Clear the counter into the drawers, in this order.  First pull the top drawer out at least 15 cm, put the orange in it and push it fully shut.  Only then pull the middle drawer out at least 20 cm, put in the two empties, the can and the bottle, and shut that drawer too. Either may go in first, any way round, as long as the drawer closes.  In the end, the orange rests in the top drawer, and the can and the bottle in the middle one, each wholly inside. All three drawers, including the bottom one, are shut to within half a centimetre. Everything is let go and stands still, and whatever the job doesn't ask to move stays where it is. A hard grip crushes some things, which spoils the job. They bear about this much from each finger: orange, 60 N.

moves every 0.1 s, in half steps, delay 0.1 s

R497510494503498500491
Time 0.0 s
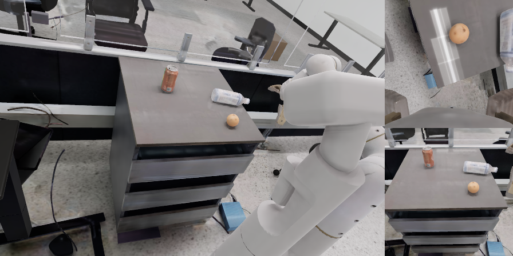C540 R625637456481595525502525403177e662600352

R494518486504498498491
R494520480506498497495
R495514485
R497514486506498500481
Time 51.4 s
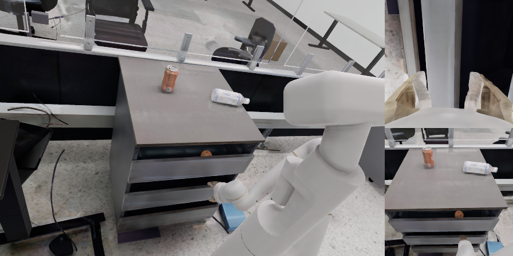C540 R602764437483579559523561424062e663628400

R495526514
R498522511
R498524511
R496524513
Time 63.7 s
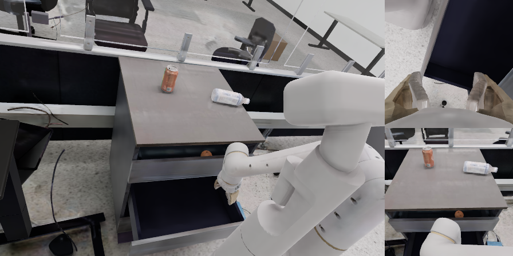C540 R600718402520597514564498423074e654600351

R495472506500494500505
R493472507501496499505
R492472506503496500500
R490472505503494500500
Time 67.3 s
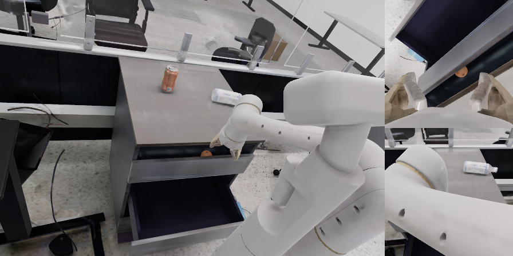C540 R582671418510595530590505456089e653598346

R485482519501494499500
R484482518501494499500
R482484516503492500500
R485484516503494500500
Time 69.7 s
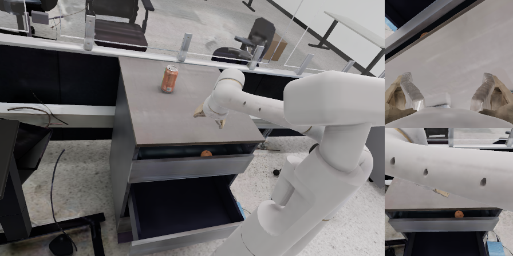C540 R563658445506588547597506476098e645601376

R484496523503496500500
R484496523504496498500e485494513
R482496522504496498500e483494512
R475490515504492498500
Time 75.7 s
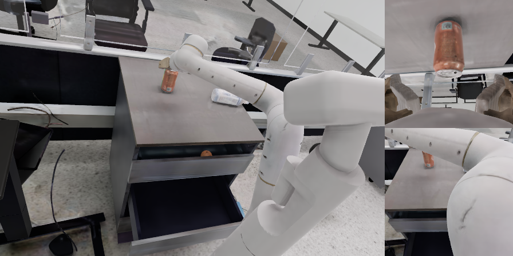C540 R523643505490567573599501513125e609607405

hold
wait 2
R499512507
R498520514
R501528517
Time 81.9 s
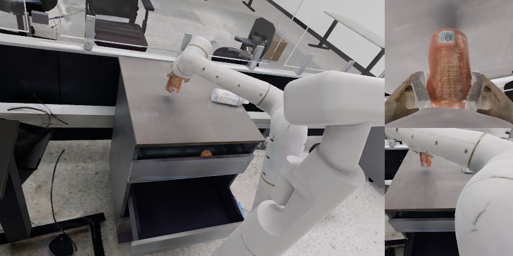C540 R529650498491577563599510501065e613607404

R511498480493506504490
R513498477493506504490
R515498475492506506490
R516498474492508506490
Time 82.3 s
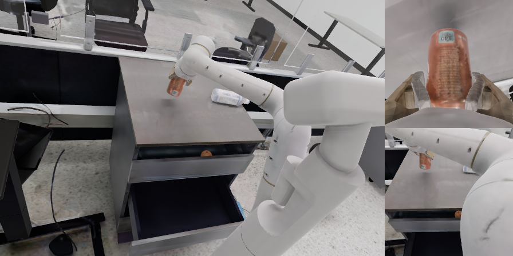C540 R531650493491580559599514496065e615606403

R518498475492508506490
R515498475492506506490
R515498481493506504490
R513498480493506504490
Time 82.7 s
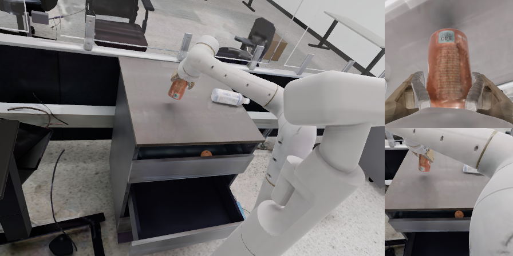C540 R533650488490583554598517491065e618605401

R512498476493508504490
R515498475493508504490e511488483
R513498474492506506490e512488481
R509494473492506506490
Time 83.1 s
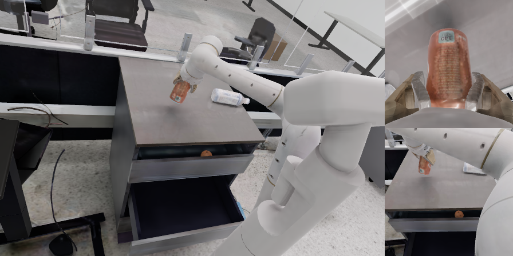C540 R536650483490586549597520484065e621604399

R510496474492506506490
R512498478494506503490
R513498480494506503490
R512498476492506506490
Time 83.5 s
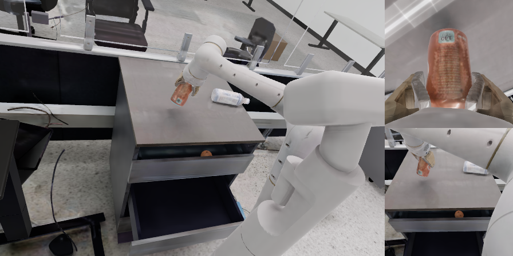C540 R537650478489589545595522479065e623603396

R516498474492508506490
R518498475492508506490
R515498475492506506490
R515498475493508504490
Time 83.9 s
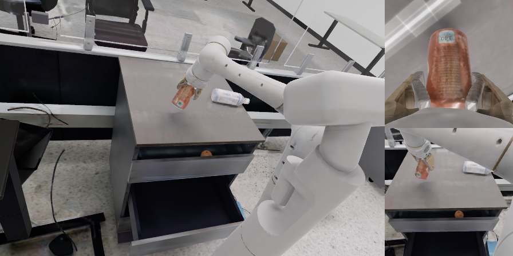C540 R540650472487591540593525473065e626602394

R513498480493506504490
R512498478493506504490
R515498478493508504490
R515498473492506506490
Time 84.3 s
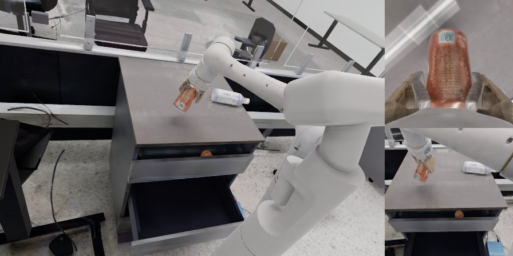C540 R542650467486592536591526468065e629601392

R516498474492506506490
R516498477492508506490
R515498475492508506490
R513498480493506504490
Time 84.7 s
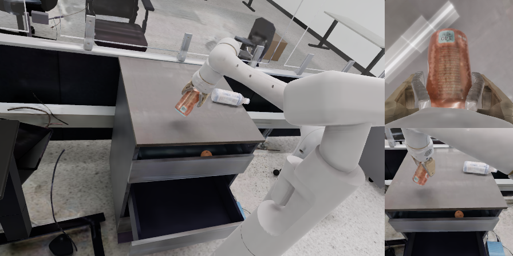C540 R544650461484594530588527461065e632601390

R513498480493506504490
R513500477493506504490
R513498474493508504490
R513498474492508506490
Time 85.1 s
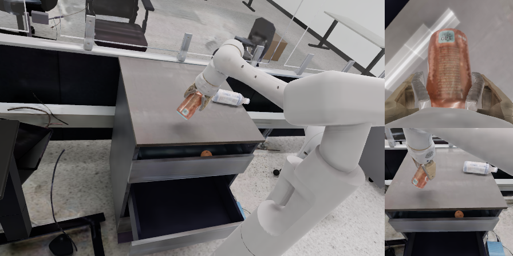C540 R547650456483595526585528456065e635600387

R513498474492506506490
R513498477492506506490
R512498481495506506490
R512498481495508506490
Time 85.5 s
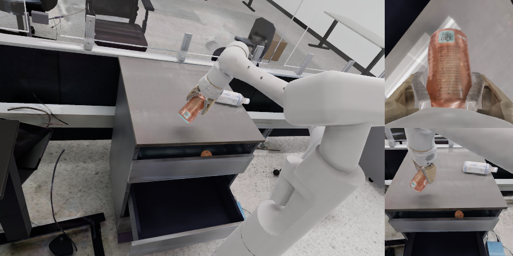C540 R549650451480596521583528451065e639600384

R513498477493508504490
R513498474492506506490
R513498474492506506490
R515498475492508506490
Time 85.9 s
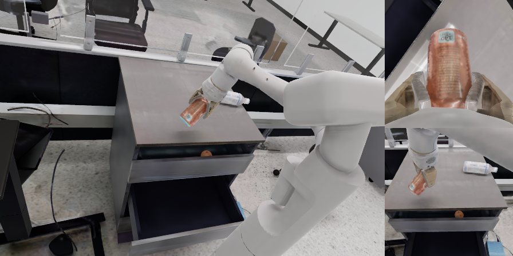C540 R551649445477596516579528445065e642599381

R513498477492508506490
R512498481495506506490
R511498480495506506490
R512498476493508504490
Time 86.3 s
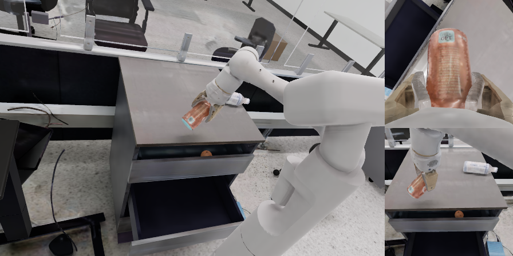C540 R553649440474596512575527440065e645599377

R515498475492508506490
R513498474492506506490
R515498475492508506490
R512498476492508506490
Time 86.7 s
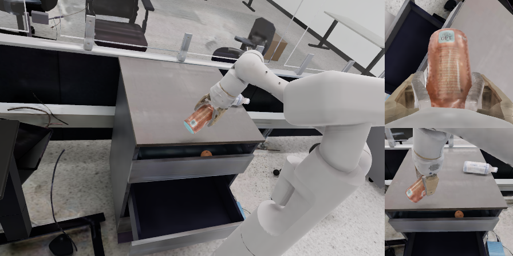C540 R555649434471596507571526435065e648599374

R512498481493506504490
R511498480493506504490
R511498477493508504490
R515498475495508506490
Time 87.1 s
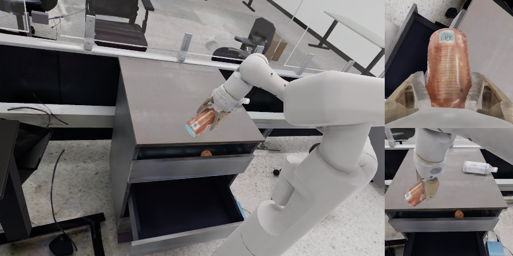C540 R557649429469595503568524430065e651599370

R515498475493508507490
R515498475492508506490
R512498476492508506490e522502485
R511498480493506504490e521504487
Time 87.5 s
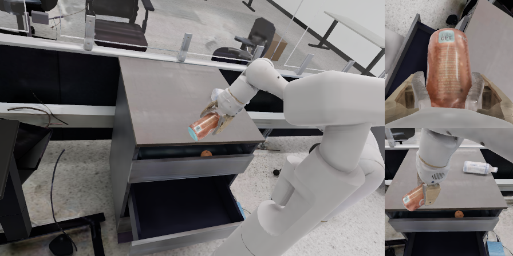C540 R561649424465594499562522425065e654599365

R505494474495502506490
R508498474493506507490
R512500476492510506490
R515500475492508506490
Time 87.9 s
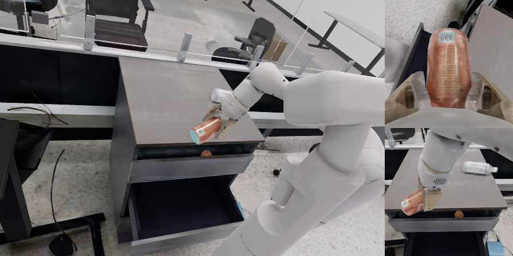C540 R562649419461592495558520421065e658599361

R512502476492508506490
R513502477492508506490
R513506477490510507490
R512510478489510509490
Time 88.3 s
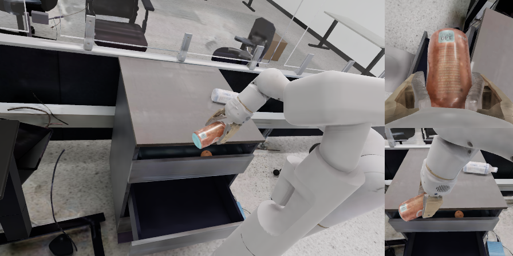C540 R564650413457590490553517417065e661600356

R513512480489510509490
R513512480489510506490
R514512483490510505490
R509516487495508506490
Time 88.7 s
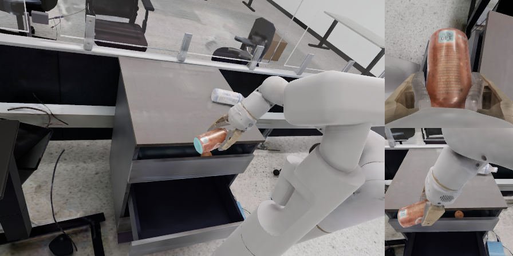C540 R566652408452587486547512413065e663600351

R510522490497504503490
R508526488
R505526489499502501490
R507524490
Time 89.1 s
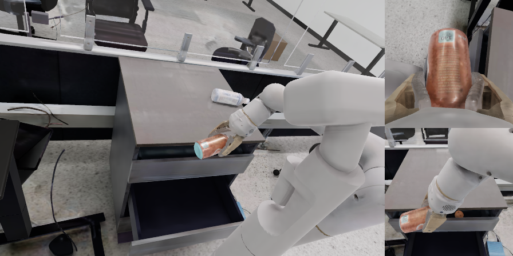C540 R567657406450586485546511412065e665601348

R508524491499504501490
R505520491
R504522496499502501490
R501524499
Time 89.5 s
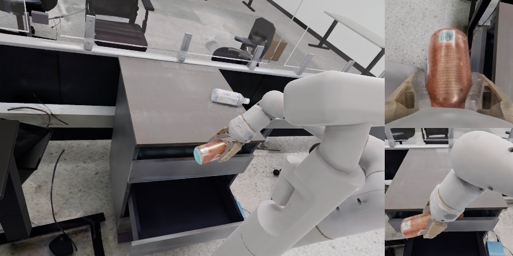C540 R568662404449585485544511411065e666601345

R501528501
R501530501499502501490
R501530501
R501530501
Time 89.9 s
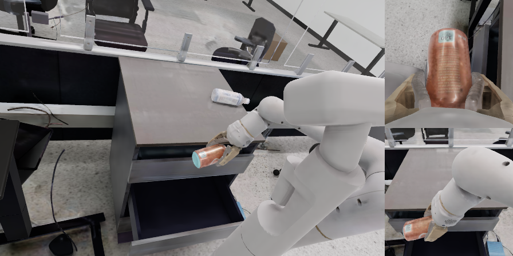C540 R568668404449584485543510410065e666601345

R500530500499502501490
R501532501
R501522501
R501520501497500500490
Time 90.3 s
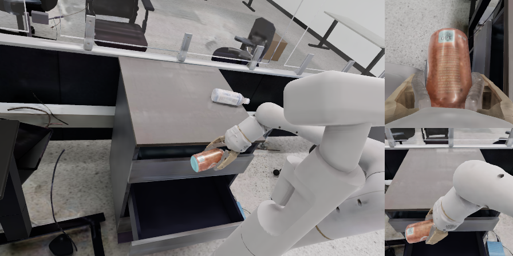C540 R568673404448584485543510410065e666601345

R500526503
R502532504497502500490
R500532503
R499532501499502501490
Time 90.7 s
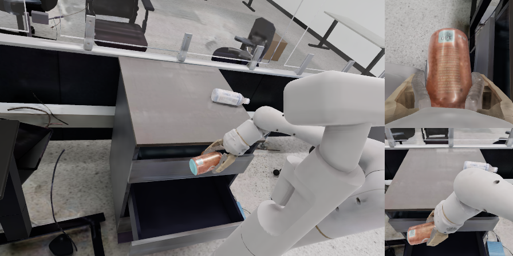C540 R569678404448584484542509410065e665601346

R499532501
R501532501
R501532501497502500490
R499522501
